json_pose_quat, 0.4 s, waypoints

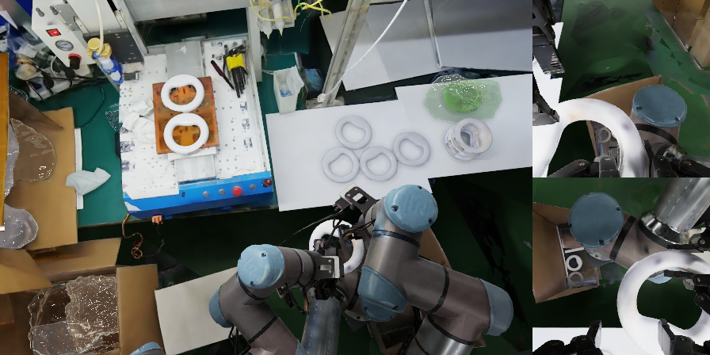R 178 -310 372, 0 1 -100, 38 93 0, 60. L 133 -222 331, -30 -54 -79, -87 50 -1, 27. Camera 197 -60 1220, 24 -14 -96, -49 -87 0
{"right": {"position": [0.178, -0.310, 0.372], "rotation": [0.001, -0.191, -0.982, -0.003], "gripper": 0.060}, "left": {"position": [0.133, -0.222, 0.331], "rotation": [0.279, 0.472, -0.819, 0.168], "gripper": 0.027}}

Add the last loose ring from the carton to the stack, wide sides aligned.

{"right": {"position": [0.178, -0.309, 0.372]}, "left": {"position": [0.147, -0.227, 0.351], "rotation": [0.288, 0.472, -0.816, 0.169], "gripper": 0.000}}
